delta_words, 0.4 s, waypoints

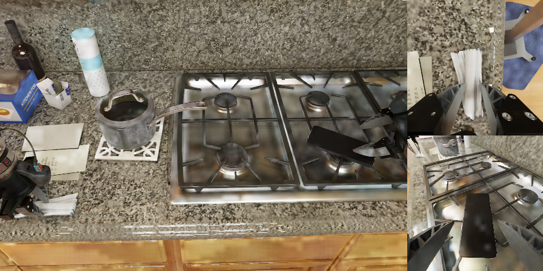R 394 571 528, -64 70 32, 45 0 89, 87. L -375 640 380, 15 99 1, 2 0 -100, 29. Camera 657, 0 72 69, 100 0 0

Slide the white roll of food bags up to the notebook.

R tipaway 0 L left 9 up 2 near 1 tipleft 1 close 1
